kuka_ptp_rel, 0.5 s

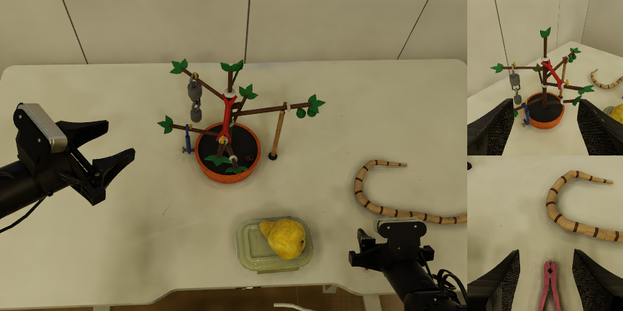R joints 3 77 -12 -1 -20 -4, 283 -290 74, 75 5 -65, 9 -100 2, 50. L joints 1 67 -50 -79 47 91, 327 163 319, 66 -69 -31, -72 -69 1, 60. Camera -2 0 855, 50 -2 -86, 1 -100 3

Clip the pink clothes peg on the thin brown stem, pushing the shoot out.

R: PTP_REL {A1 0.31, A2 -2.75, A3 2.00, A4 4.10, A5 2.85, A6 -2.30}
R: GRIP(51.6)
L: GRIP(59.9)
